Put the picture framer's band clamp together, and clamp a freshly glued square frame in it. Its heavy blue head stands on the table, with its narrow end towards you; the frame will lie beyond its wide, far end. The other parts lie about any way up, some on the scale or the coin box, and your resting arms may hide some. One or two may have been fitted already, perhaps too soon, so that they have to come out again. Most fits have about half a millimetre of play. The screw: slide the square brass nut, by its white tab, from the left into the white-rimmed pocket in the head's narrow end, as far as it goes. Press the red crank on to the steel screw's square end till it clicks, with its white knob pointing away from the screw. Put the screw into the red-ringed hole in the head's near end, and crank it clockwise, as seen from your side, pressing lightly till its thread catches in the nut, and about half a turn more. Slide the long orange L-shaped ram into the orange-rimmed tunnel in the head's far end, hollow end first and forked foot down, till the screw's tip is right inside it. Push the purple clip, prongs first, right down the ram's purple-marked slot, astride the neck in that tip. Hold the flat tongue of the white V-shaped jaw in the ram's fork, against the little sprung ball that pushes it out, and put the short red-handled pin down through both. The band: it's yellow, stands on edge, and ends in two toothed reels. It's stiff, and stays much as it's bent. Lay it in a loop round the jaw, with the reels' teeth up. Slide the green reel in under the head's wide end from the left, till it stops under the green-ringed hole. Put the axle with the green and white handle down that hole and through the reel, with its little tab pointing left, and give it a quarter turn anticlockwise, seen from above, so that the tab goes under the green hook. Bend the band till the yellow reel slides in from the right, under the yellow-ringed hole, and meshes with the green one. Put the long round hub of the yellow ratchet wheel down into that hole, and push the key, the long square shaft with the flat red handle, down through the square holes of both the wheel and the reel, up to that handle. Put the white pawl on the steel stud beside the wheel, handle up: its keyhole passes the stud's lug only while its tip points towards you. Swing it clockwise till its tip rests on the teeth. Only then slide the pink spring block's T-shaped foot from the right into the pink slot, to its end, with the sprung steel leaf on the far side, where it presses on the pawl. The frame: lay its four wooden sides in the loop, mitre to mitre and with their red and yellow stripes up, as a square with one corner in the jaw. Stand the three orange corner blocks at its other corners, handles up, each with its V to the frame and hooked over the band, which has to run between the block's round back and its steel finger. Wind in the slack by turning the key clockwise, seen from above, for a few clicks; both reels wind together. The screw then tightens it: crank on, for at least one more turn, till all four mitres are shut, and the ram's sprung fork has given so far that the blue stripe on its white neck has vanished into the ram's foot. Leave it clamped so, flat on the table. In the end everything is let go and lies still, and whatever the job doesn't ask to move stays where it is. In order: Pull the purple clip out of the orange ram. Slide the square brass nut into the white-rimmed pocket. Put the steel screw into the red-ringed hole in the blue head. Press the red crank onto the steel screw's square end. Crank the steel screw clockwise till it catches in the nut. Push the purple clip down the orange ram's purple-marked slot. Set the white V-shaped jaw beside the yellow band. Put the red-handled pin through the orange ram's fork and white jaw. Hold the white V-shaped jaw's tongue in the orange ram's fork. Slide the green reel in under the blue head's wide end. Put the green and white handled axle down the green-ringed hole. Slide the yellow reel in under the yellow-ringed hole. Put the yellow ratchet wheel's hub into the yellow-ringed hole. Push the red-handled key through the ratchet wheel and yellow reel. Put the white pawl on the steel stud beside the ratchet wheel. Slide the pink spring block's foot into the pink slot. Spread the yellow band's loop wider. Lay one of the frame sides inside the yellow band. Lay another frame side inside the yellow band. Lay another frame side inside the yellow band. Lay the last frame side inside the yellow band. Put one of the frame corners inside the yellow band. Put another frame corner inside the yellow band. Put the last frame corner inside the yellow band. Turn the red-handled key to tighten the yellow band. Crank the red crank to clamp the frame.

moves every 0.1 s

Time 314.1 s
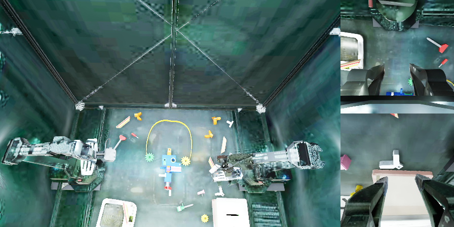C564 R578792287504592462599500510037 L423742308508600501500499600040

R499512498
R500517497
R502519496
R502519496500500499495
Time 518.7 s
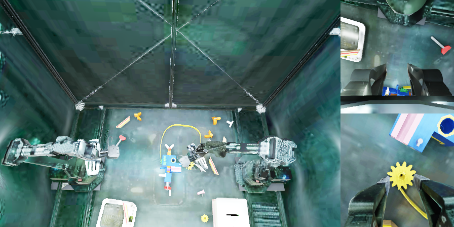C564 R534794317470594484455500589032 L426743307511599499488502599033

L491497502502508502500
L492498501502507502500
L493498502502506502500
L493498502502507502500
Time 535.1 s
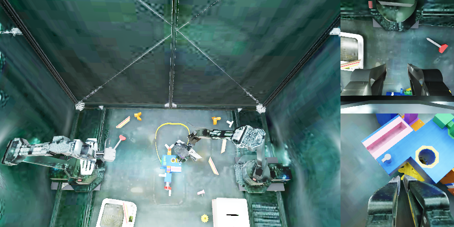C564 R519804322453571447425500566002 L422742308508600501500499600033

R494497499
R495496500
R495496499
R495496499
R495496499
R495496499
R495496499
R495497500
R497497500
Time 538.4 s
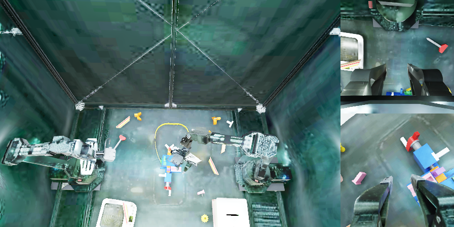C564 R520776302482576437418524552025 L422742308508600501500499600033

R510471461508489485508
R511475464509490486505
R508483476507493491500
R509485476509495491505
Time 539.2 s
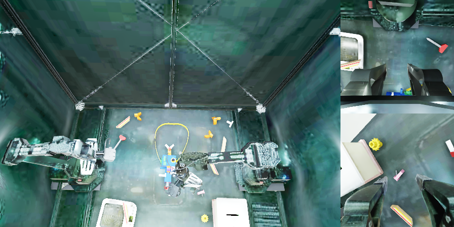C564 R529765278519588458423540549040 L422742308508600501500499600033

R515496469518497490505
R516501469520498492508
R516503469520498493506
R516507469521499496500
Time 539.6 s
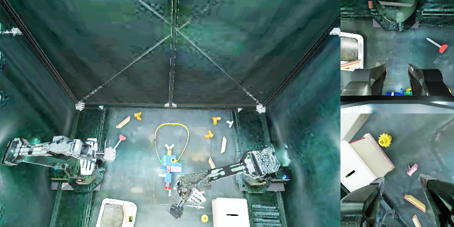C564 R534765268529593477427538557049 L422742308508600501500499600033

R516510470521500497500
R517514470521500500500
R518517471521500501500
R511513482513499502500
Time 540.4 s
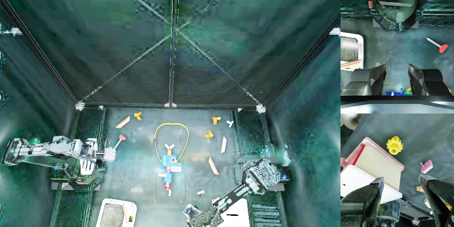C564 R545775251529595514429511570049 L422742308508600501500499600033

R509515494507499502500
R507513497506500503500
R506511498504500503500
R505511499504500502500
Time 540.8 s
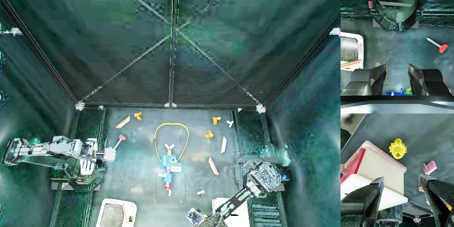C564 R547778248526594520429505571049 L422742308508600501500499600033

R504510499504499501500
R504510500504500501500
R505510500504500502500
R504507500503499502500
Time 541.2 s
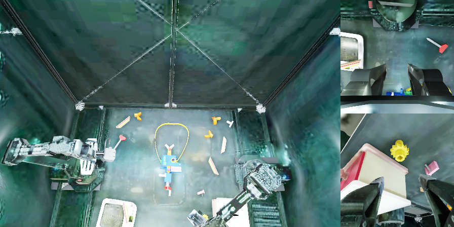C564 R548781247525594523430501571049 L422742308508600501500499600033

R503505501
R501504502
R500503503
R501503503
R500503502
R500503502
R500503502
R500502502
R500502502
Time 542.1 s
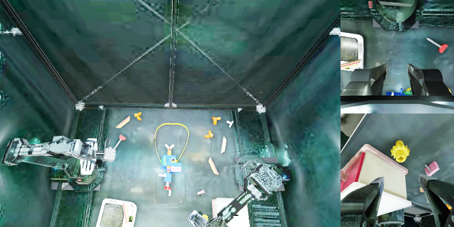C564 R549781247524594524429500571049 L422742308508600501500499600033

R501502502
R501502501
hold
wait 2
R501507502
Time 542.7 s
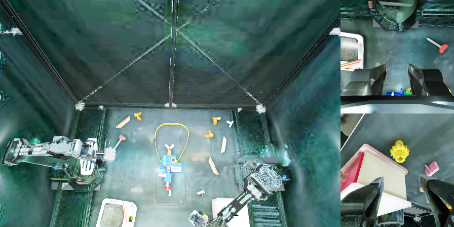C564 R549782248524594524429500571049 L422742308508600501500499600033

R501513502
R501516503
R501517503
R501518504500501500494
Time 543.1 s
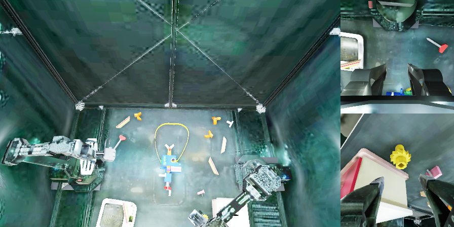C564 R550787248524594525429500570049 L422742308508600501500499600033

R501518504500501499494
R500511504
R500510504
R499510504
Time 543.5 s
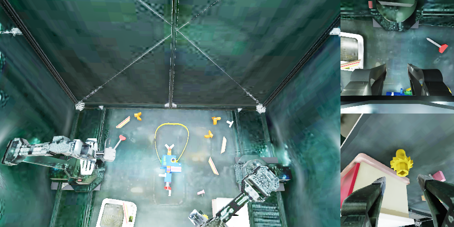C564 R550792249524594525429500570044 L422742308508600501500499600033

R499511504
R499507504
R498507504
R498507504
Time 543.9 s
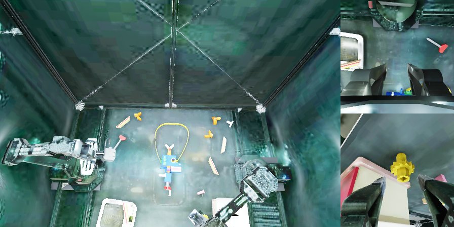C564 R551794249524594525429500570044 L422742308508600501500499600033

R498508503
R498509503
R498507503
R498504503
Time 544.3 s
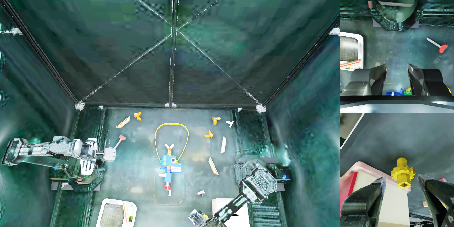C564 R551797249524594525429500570044 L422742308508600501500499600033

R498501503
R498500503
R498500504
R498500504
R498500504
R498500503
R498500503
R498500503
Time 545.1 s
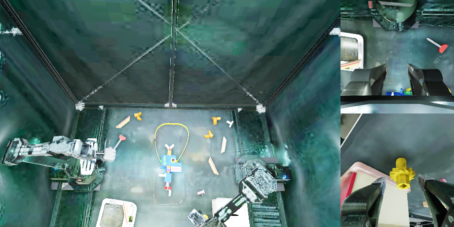C564 R550798249524594525429500570044 L422742308508600501500499600033

R499500502
hold
hold
hold
R500500500500500500460
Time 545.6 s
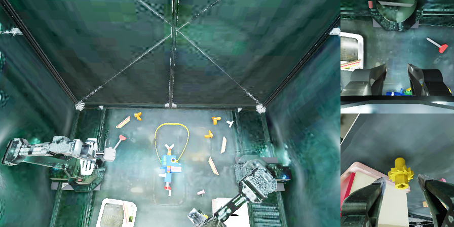C564 R550798250525594525429500571036 L422742308508600501500499600033

R500499500500500500460
R500499500500500500471
R500500500500500500482
R500500500500500500482
R500500500499500500482
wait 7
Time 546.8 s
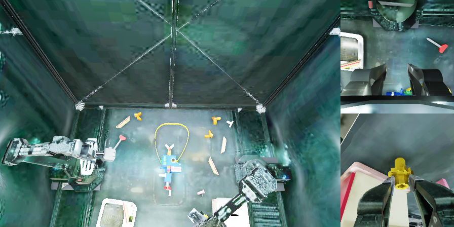C564 R550798250525594524430500571018 L422742308508600501500499600033

R500488500
R500477500
R490469505
R480466509499499502490
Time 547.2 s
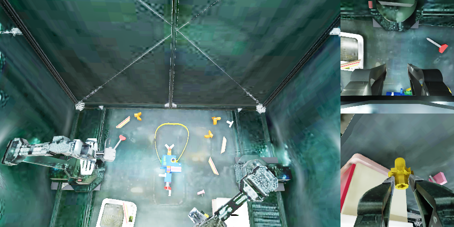C564 R550793251526593525429501570018 L422742308508600501500499600033

R470470517498499503490
R466474521498499503490
R466477522498499503490
R468479524499499503490
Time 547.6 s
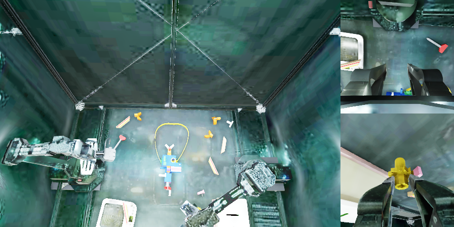C564 R540786259525594524428502569018 L422742308508600501500499600033

R469482525
R470483526
R471484528499499502490
R472486530
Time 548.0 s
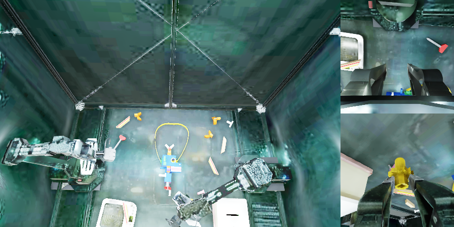C564 R531781269523595523427501568018 L422742308508600501500499600033

R473488530
R474488531
R476487532
R477487533
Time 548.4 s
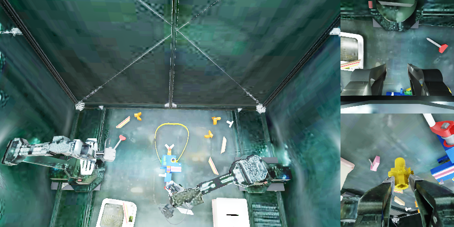C564 R523778281523595523427501568018 L422742308508600501500499600033

R479488535501499501490
R480488536
R482488535
R483488537
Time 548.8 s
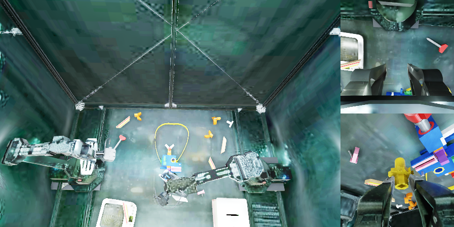C564 R518775292522595523426501567018 L422742308508600501500499600033

R484488538
R485488538
R487489539
R489490539501500500490
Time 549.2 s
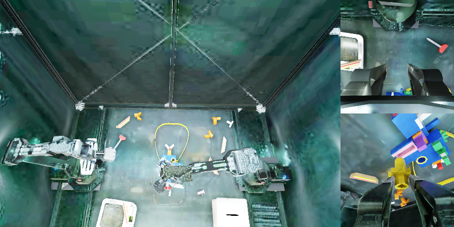C564 R513772305522595523426501567018 L422742308508600501500499600033

R490491539
R492496536
R494501530502501500490
R495503524
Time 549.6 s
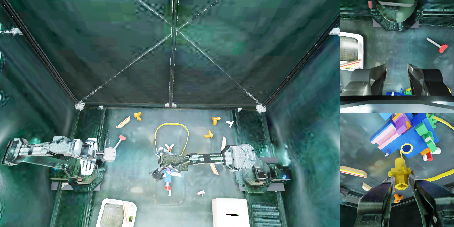C564 R512772319524594524426501567018 L422742308508600501500499600033

R495502519
R495504511
R496506505
R497507502
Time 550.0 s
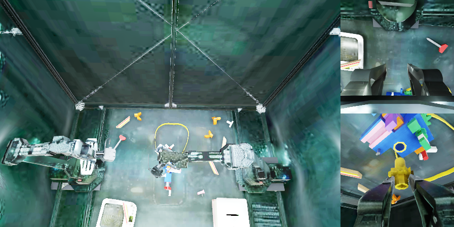C564 R511774322523594525426500567018 L422742308508600501500499600033

R499508501
R500509501
R499508501
R499507501
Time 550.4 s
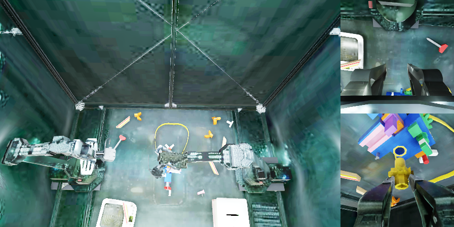C564 R511776322523594525425500567018 L422742308508600501500499600033

R499504501
hold
hold
hold
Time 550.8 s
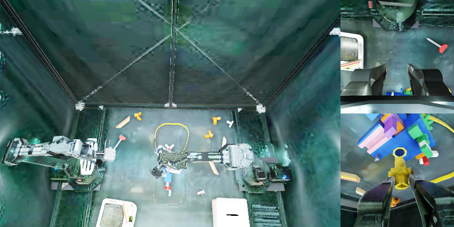C564 R511778323523594525425500567018 L422742308508600501500499600033

hold
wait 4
R499502501
R500505501
R500506501
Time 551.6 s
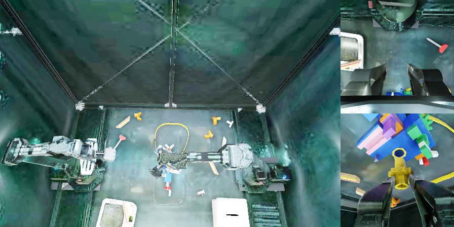C564 R510778323523594525426500567018 L422742308508600501500499600033

R501507502
R501509502500501499490
R502509503
R502506502
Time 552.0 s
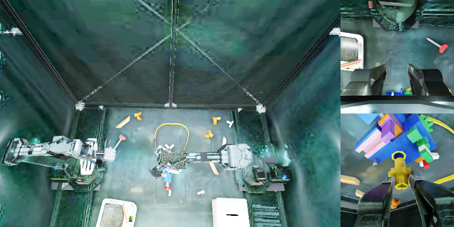C564 R510780323523594525426500568018 L422742308508600501500499600033

R502504501
R502502500
R502502500
R502502500
R502502500
R502502500
R501502500
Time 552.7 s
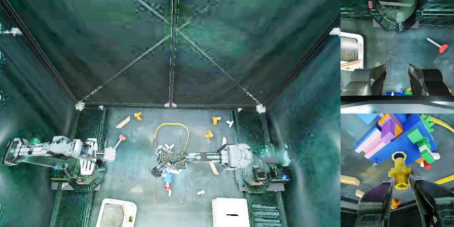C564 R511781323523594525426500568018 L422742308508600501500499600033

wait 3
R500502500
R500503500
R501503500
hold
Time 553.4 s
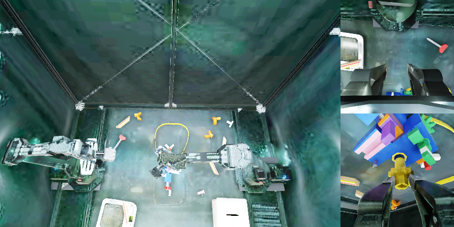C564 R511782323524594525426500568018 L422742308508600501500499600033

hold
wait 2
R500502500
R500505500
R499507500
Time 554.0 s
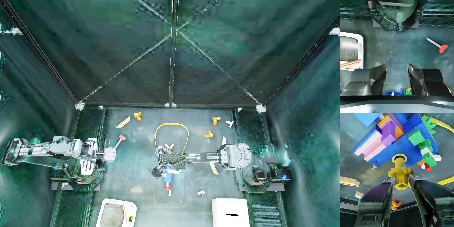C564 R511783323523594525426500568018 L422742308508600501500499600033

R500508500
R500506500
R500503500
hold
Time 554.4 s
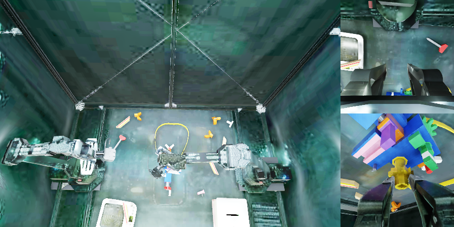C564 R511784323524594525426500568018 L422742308508600501500499600033

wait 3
R499504500
R499507500
R500509500
R500509500
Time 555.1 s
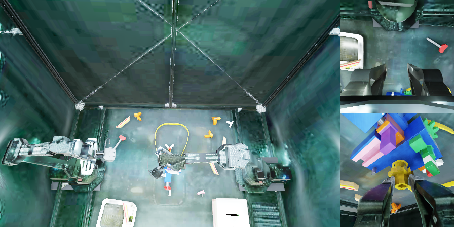C564 R511786323524594525426501568018 L422742308508600501500499600033

R500506500
R500506500
R500506500
R500505500
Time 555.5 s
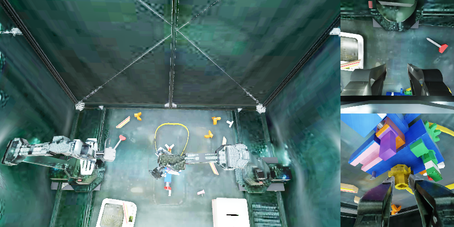C564 R511789323524594525426501568018 L422742308508600501500499600033

R500506500
R500507500
R499505500
R500503500
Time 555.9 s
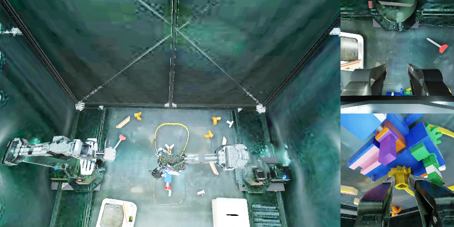C564 R511790323524594525427501568018 L422742308508600501500499600033

R500503500
R500503500
R500503500
R500503500
R500503500
R500502500
R500502500
R500502500
R500502500
R500502500
R500502500
R500502500
R500501500
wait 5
R500500500500500501515
R500500500500500501515
R500500500500500501512
hold
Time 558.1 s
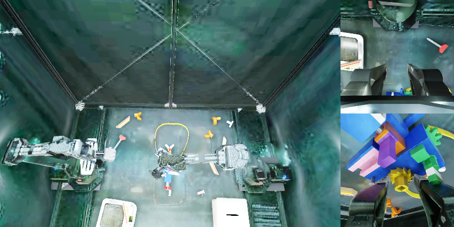C564 R511791323523594525427500568031 L422742308508600501500499600033

R500497500
R501497500
R501497500
R501497500
R501497500
R501497500
R501497500
R500498500
R500498500
R500498500
R500498500
R500498500
R500498500
R500498500
R500498500
R500498500
R500486500
R499474500
R490472510502502505500
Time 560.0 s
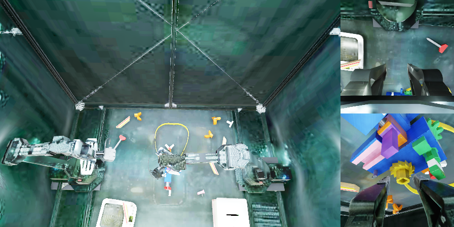C564 R512788323525594525427501568031 L422742308508600501500499600033

R481476519504504511500
R475482530507506515506
R471486535508507518506
R477489526506505514500
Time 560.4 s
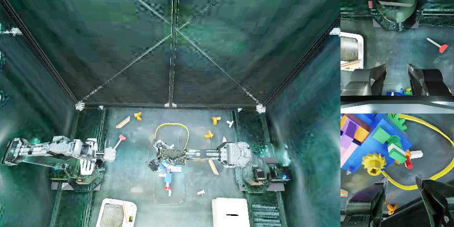C564 R506783331514594530432487572037 L422742308508600501500499600033

R478491526506505514500
R474491530507506517500
R478492524506505514500
R479492528506506515500
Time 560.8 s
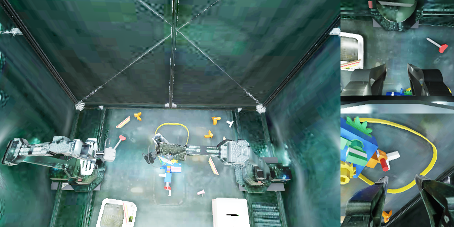C564 R499781340502593536441472575037 L422742308508600501500499600033

R476492531507506517500
R480493526505504514500
R480494528505504514505
R477494532506505517505
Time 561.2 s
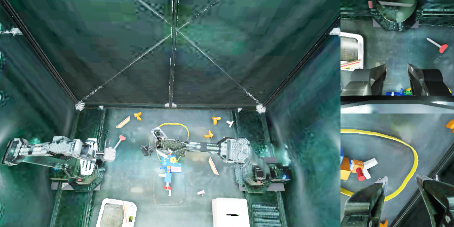C564 R492779351487589543453456577040 L422742308508600501500499600033

R481495526505504514500
R482496528505503514500
R480497531505503516500
R484499524504502513500
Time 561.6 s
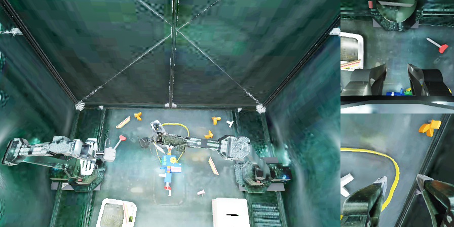C564 R487776359475584549464445576041 L422742308508600501500499600033

R484500528504503514500
R481500531504502517500
R478500535504501520500
R479502537503501521500
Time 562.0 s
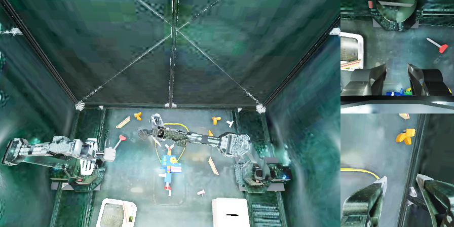C564 R481774369460575553479436574041 L422742308508600501500499600033

R480503535502500522506 L510505506500495502506
R480503531501498522506 L519510511500489505506
R482504525500496520500 L527515518499484507507
R484505521499495519500 L529518522498482508500
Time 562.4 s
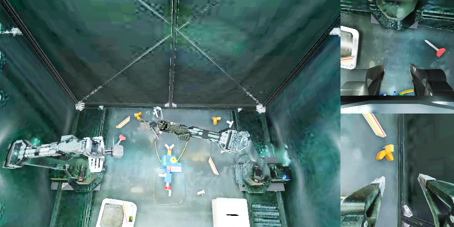C564 R474772381439558554499431573047 L429746312501600501488499599041

R489507514498495513500 L522513518498486505500
R491508510497494512500 L520513521498486504500
R491509508495493514500 L520515523498485504500
R492509507496494512500 L518514522499486504500
